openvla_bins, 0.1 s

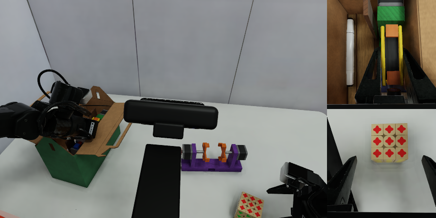R 262 233 517, -63 36 69, 48 -52 71, 81. L -223 58 664, 18 13 98, 96 20 -20, 24. Camera 593, 0 -78 -63

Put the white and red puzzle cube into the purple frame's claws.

124 132 134 129 128 127 221 128 128 128 128 129 128 0
